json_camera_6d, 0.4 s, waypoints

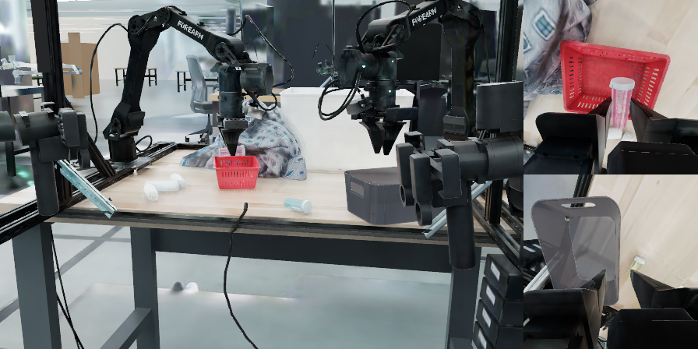R 258 -55 1094, 2 99 12, -32 -11 94, 32. L -76 -61 1270, 1 97 22, 20 22 -96, 22. Camera 316, 0 -97 -22
{"right": {"position": [0.258, -0.055, 1.094], "rotation": [-0.948, 0.060, -0.313, -0.318, -0.107, 0.942], "gripper": 0.032}, "left": {"position": [-0.076, -0.061, 1.270], "rotation": [0.979, -0.053, 0.195, 0.202, 0.216, -0.955], "gripper": 0.022}}

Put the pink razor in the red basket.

{"right": {"position": [0.258, -0.055, 1.094], "rotation": [-0.948, 0.059, -0.313, -0.318, -0.108, 0.942], "gripper": 0.032}, "left": {"position": [-0.063, -0.059, 1.261], "rotation": [0.990, -0.039, 0.136, 0.141, 0.219, -0.966], "gripper": 0.000}}
